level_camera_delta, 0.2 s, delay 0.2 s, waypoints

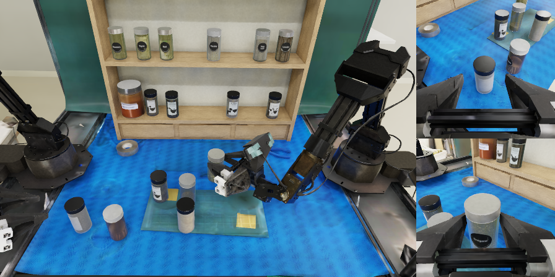R 32 473 542, -72 13 68, 69 -1 73, 41. L -359 473 381, 70 34 63, 67 -1 -74, 53. Camera 603, 1 59 81, 100 -2 0

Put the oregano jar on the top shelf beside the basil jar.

R501497499500499500490 L500500500500500500501
